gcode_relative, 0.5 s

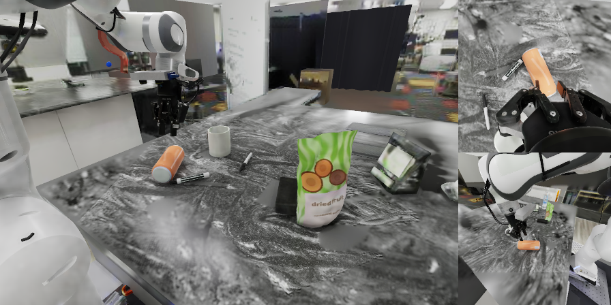R 412 258 125, -32 -11 -94, -23 97 -4, 44. Camera 33 -367 383, 65 62 -44, 67 -74 -5

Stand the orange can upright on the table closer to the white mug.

G91 G1 X-5.6 Y-7.0 Z-0.6 A-7.6 B21.7 C13.8 S87.3
